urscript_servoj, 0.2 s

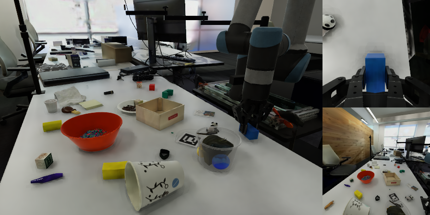R joints -155 -90 146 -146 -90 125, 233 256 37, 0 0 -100, -98 18 0, 28. Camera 731 689 358, -37 -84 -39, -92 40 0
servoj([-2.7054, -1.5627, 2.5470, -2.5490, -1.5693, 2.1860])
rq_move(171)

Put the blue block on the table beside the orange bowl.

servoj([-2.7715, -1.7684, 2.4471, -2.2496, -1.5662, 2.0479])
rq_move(255)
